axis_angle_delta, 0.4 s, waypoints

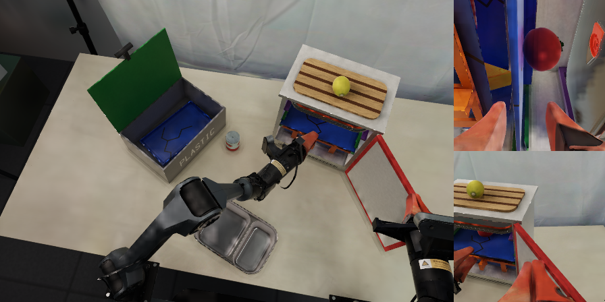R 222 -295 356, 95 -2 -30, -1 -100 2, 0. L 449 -134 132, 78 -63 2, -1 2 100, 31. Camera -19 33 970, 42 7 -90, 17 -99 0

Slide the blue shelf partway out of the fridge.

right position: 0.0 0.0 0.0; rotation: 0.10 -0.22 -0.97 0.1
left position: 2.3 -1.9 -0.6; rotation: 1.00 -0.01 0.01 1.0; gripper: 3.2
